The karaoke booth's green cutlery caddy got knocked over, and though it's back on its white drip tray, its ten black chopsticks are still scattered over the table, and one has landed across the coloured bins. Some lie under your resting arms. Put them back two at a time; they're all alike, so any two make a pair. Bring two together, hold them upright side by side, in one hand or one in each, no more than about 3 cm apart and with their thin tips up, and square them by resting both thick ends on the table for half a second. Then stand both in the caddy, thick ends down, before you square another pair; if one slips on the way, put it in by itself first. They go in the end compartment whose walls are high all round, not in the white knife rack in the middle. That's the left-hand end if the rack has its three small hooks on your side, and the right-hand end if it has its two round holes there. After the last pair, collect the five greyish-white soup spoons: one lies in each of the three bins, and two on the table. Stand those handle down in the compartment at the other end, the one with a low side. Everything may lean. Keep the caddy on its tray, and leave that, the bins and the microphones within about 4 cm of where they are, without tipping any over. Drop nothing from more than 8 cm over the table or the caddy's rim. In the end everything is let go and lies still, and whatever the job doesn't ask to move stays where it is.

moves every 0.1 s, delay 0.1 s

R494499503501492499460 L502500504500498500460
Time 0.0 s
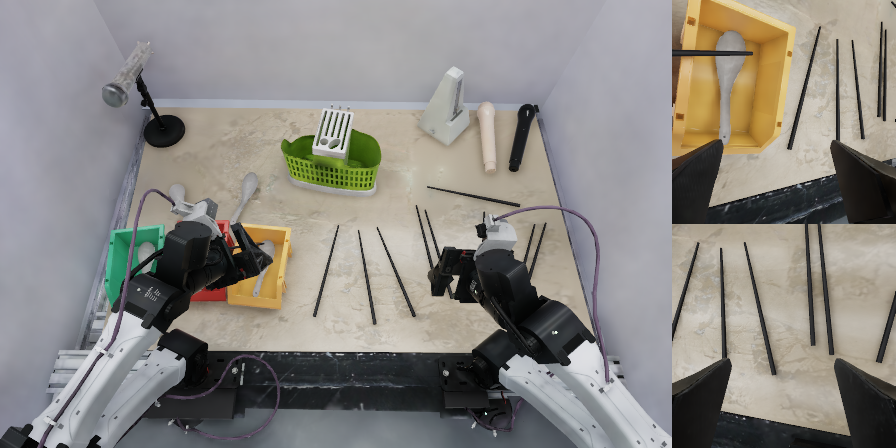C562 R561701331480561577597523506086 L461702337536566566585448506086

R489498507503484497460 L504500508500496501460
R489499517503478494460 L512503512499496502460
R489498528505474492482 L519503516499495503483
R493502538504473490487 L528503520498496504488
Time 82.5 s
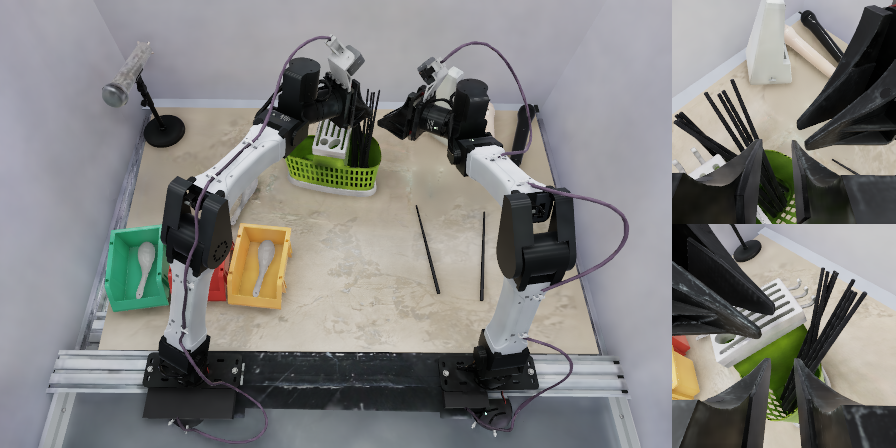C562 R531680415418515556557533575022 L520678418579527555560482422021

R526490474497505490508 L471464478501499502508
R523510475492506486500 L467472476499497503508
R520529477488508483500 L465491473495494507508
R520538479486510482500 L462509472492492509500
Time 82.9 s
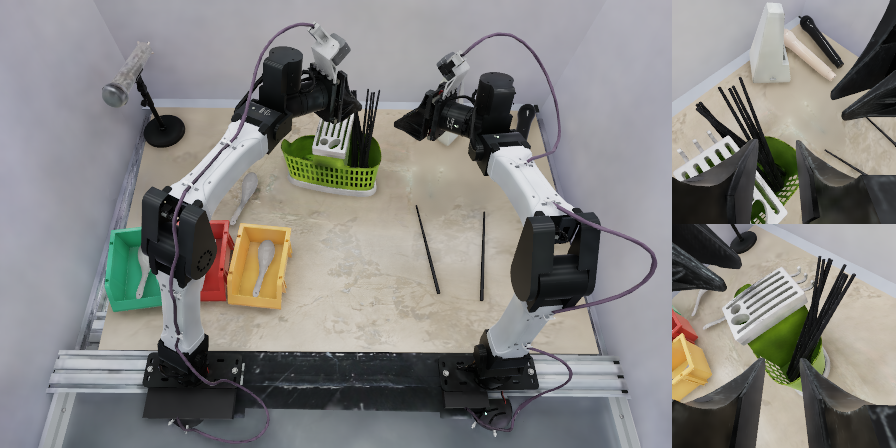C562 R539679406424530557565535567030 L510666410577529557563482424030

R516530486491508485500 L472515481493493508500
R514526486493507486500 L470518482493492509500
R513523487494507485500 L468519482493491509500
R510517490497505487500 L471518483494492509500
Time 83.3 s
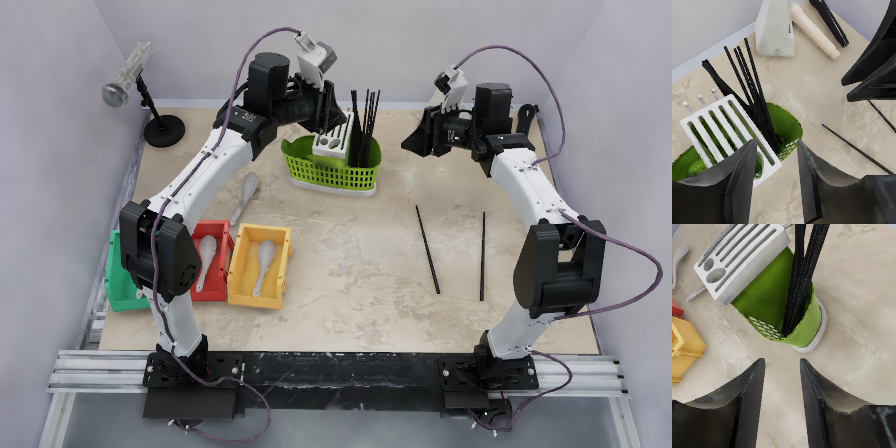C562 R543687401432546557573537557030 L504671405572539558568480429030

R511517489496506486500 L468514480494491509500
R510519487495505486500 L466512479494491509500
R507515490497504487500 L470513482495492508500
R508517489496505487500 L468515480494491509500
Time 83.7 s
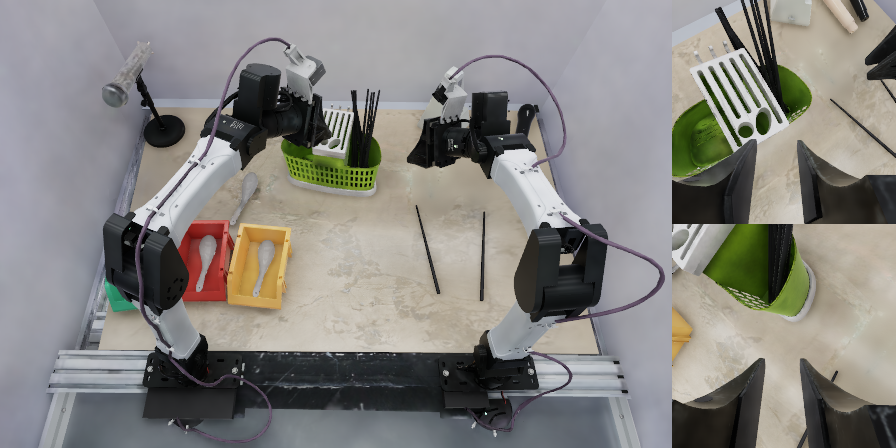C562 R547694396441560554580536548030 L495674398564548560575480436030

R509519488495505486500 L466517479493491510500
R508515492497504488500 L471517481494492509500
R509518490496505487500 L468518479493492509500
R510521489495505486500 L466518477493491510500
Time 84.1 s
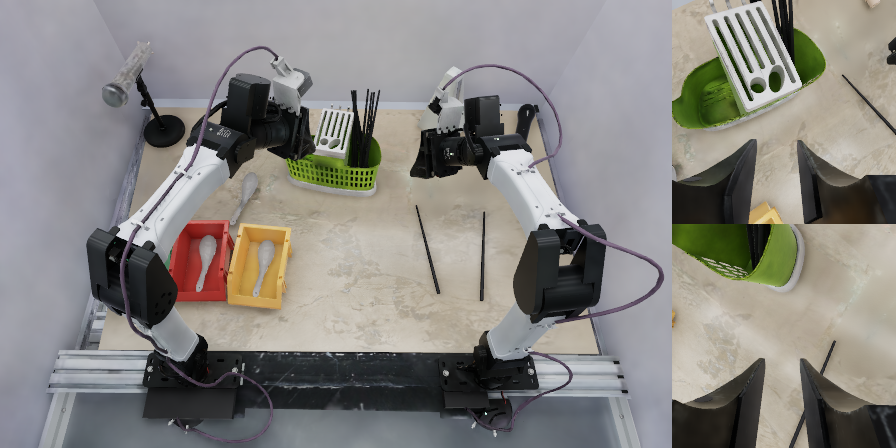C562 R549700391450571550586532540030 L487677392556557561580481443030

R508517492497504488500 L471517481494492508500
R508520491495504487500 L468517479493492509500
R509523491493506487500 L466518478492491509500
R507520494495504489500 L472517482493492508500
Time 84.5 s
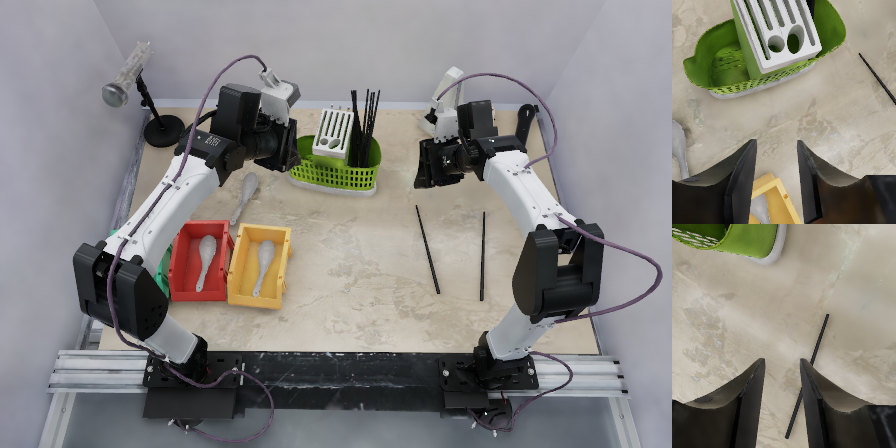C562 R552705385462582543591525533030 L478681385547566559586483451030

R507525493493505488500 L469519479492492509500
R508530492491506487500 L467519477492491509500
R506527495493505489500 L473518481493493508500
R507530493491506489500 L469518479493491509500
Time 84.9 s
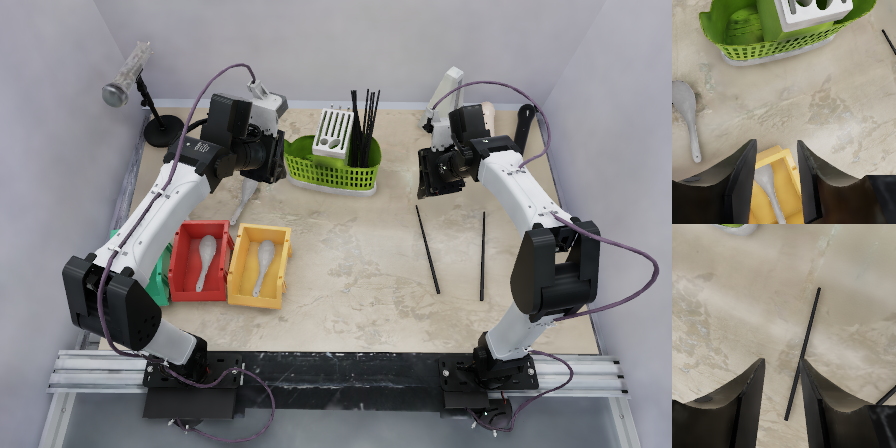C562 R554710381471588537594520527030 L471685379539572557589486457030

R508532492490507488500 L468518478492491509500
R509537489488507486500 L462523473490489510500
R509541487486507485500 L458524470489488511500
R509542487486507484500 L458525469489488511500
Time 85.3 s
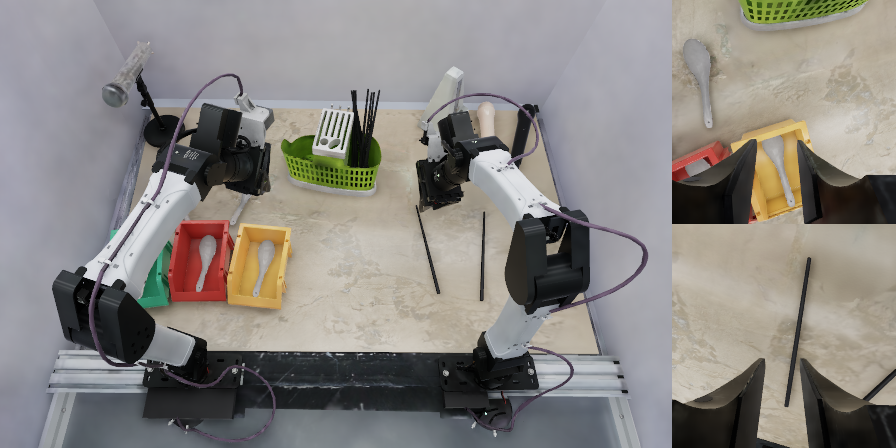C562 R556718376481595525597514519030 L462688373529579555593490465030

R510539489487507485500 L461524471489489511500
R507530494491505488500 L470520478491491509500
R505527498494503491500 L474518482492492508500
R503523503496502493500 L478516484493494507500
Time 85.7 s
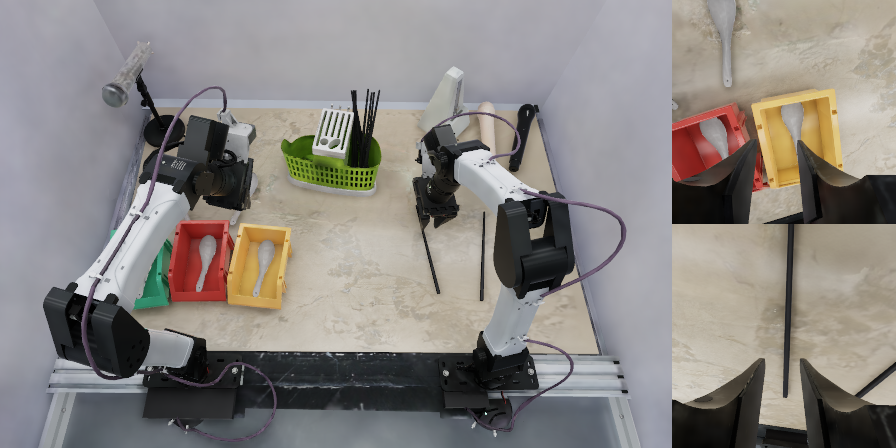C562 R559728371493599510599506512030 L453692366519585550596494474030

R501523506497501494500 L479516484494494506500
R500523506497500494500 L481513486495494506500
R499518508499500495500 L484512488496495505500
R498514510501499496500 L487510491496496504500
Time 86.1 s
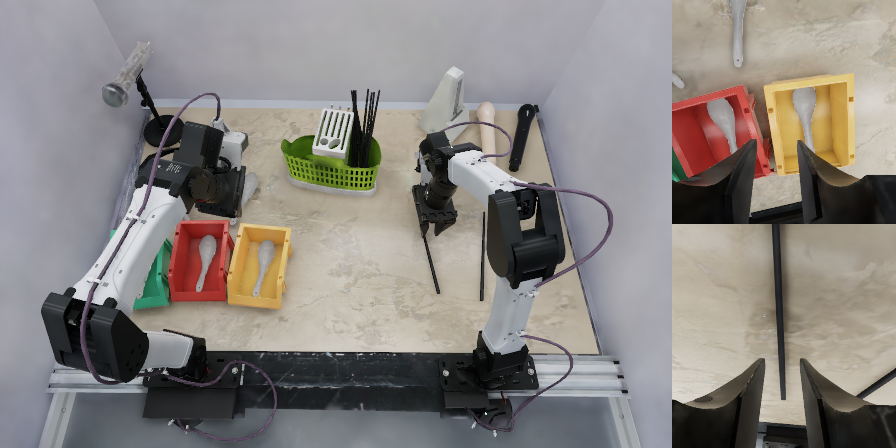C562 R560734369497600502599503510030 L449695363514587547597497478030

R498512511502499496500 L489510493496497504500
R498513511502499497500 L490510494497497504500
R497514511501499497500 L490510494497497504500
R497514510501498497500 L490510494497497503500
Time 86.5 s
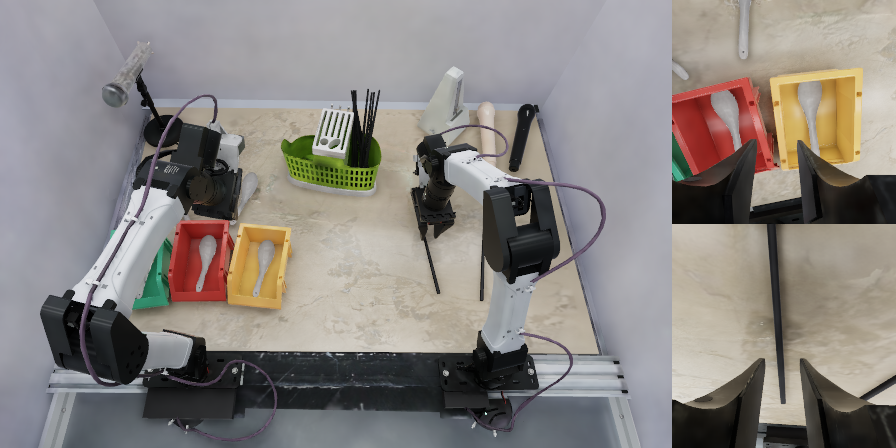C562 R560736369498600499599502510030 L447695362512588546598498479030

R497511511502498497500 L491509495498497503500
R497508510503498497500 L493508495498498503500
R498505510504498498500 L494507496498498503500
R498505511504498498500 L495506497499498502500
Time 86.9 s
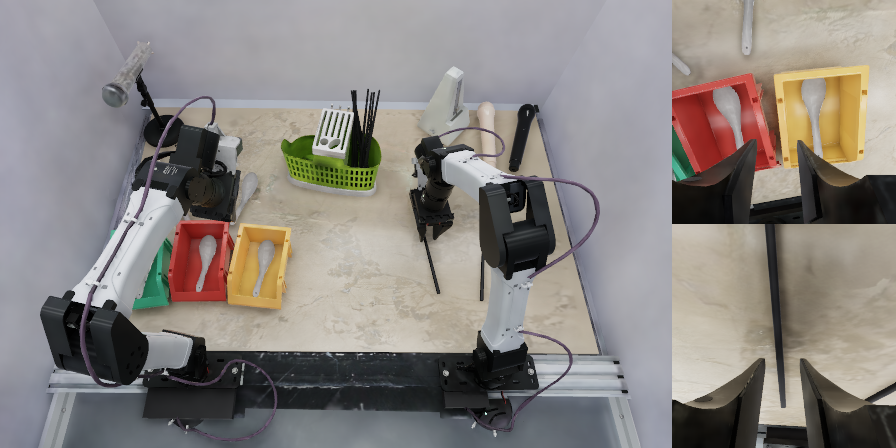C562 R560738369498600498599502510030 L446696361511589545598498480030

R498505510504498498500 L495507497499499502500
R498505510504498498500 L496506497
R498504510504499498500 L497503499
R498504509504499499500 L498500501
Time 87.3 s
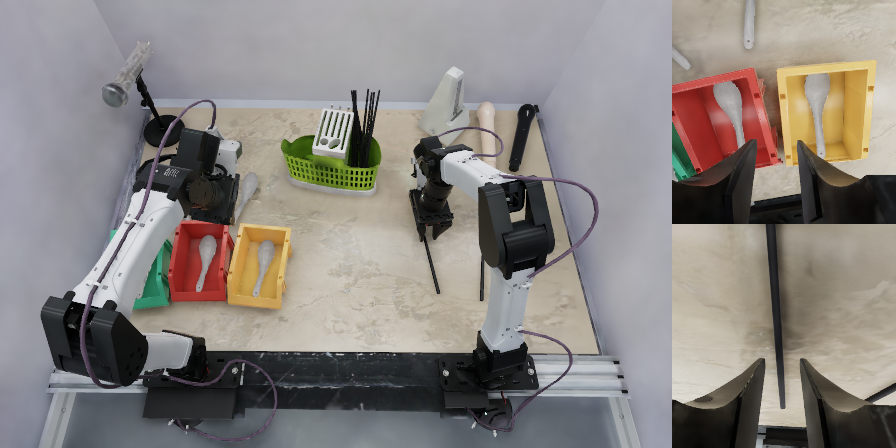C562 R559739369500600498599501511030 L445698360509589544598499481030

R499502508503500499500 L499500502
R500501505
R500500503
L501500502
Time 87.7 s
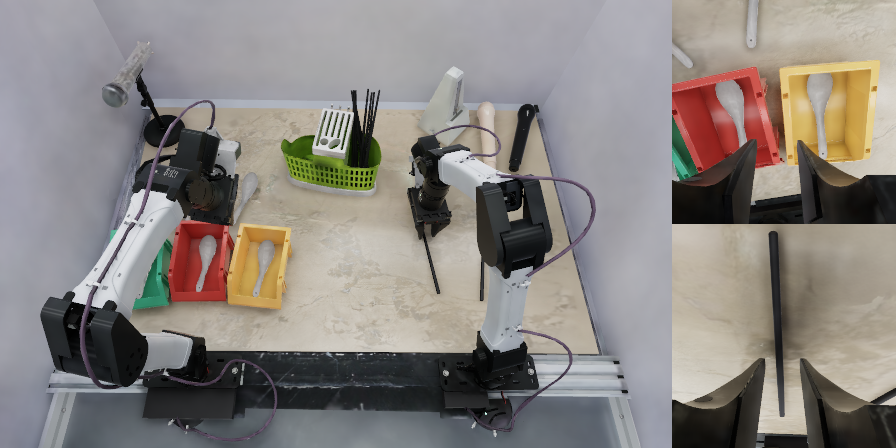C562 R559739372500600501599499511030 L445698360508590544598500482030

L501499502
L501499502
L501499502
hold
hold
